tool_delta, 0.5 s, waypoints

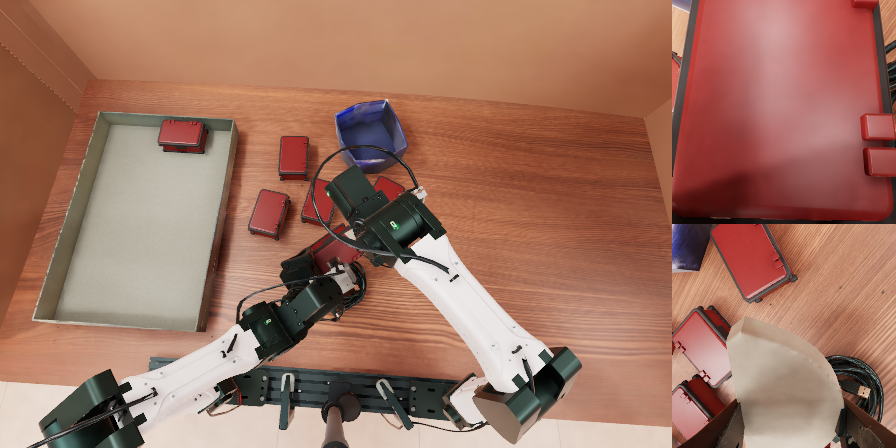R 80 674 223, 7 94 33, 49 26 -83, 45. L -36 787 183, 17 66 73, 44 61 -65, 72. Camera 893, 1 94 33, 100 -1 0

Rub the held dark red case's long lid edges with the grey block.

R502514505502496505455 L507504498458506463459
